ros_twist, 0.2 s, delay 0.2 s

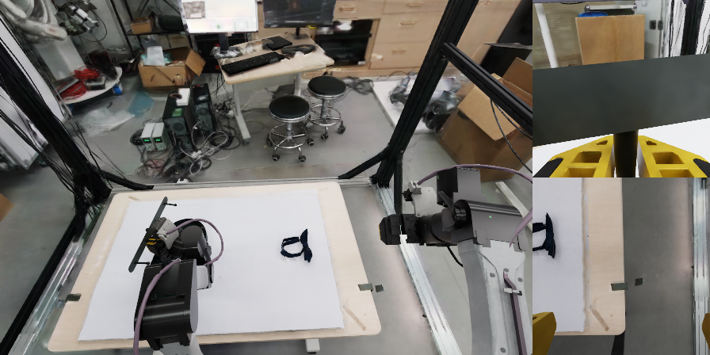R 277 -275 330, 46 1 -89, -2 -100 -2, 94. L 375 417 190, 35 94 -1, 94 -35 -4, 11. Camera -41 56 894, 67 0 -74, -3 -100 -3

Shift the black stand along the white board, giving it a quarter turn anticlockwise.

right_twist: {linear: {x: 0.000, y: 0.000, z: 0.000}, angular: {x: 0.00, y: 0.00, z: 0.00}}
right_gripper: {position: 0.094}
left_twist: {linear: {x: -0.011, y: 0.011, z: -0.028}, angular: {x: 0.03, y: -0.02, z: 0.09}}
left_gripper: {position: 0.000}
